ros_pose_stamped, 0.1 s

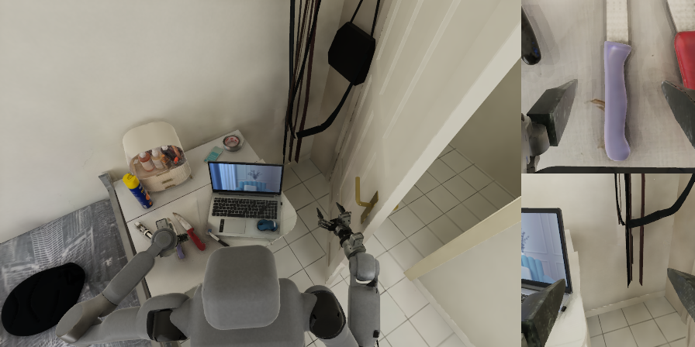R 421 -343 239, 94 23 -26, 24 -97 1, 88. L 361 338 40, 31 12 -94, 36 -93 0, 71. Camera -93 -30 1335, 53 -3 -85, -5 -100 0
right_pose: {position: {x: 0.4215, y: -0.3434, z: 0.2385}, orientation: {x: -0.787, y: -0.100, z: -0.605, w: 0.071}}
right_gripper: {position: 0.0882}
left_pose: {position: {x: 0.3613, y: 0.3382, z: 0.0400}, orientation: {x: -0.970, y: -0.178, z: -0.164, w: 0.030}}
left_gripper: {position: 0.0708}

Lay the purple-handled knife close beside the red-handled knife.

left_pose: {position: {x: 0.3702, y: 0.3458, z: 0.0325}, orientation: {x: -0.976, y: -0.171, z: -0.130, w: 0.024}}
left_gripper: {position: 0.0456}
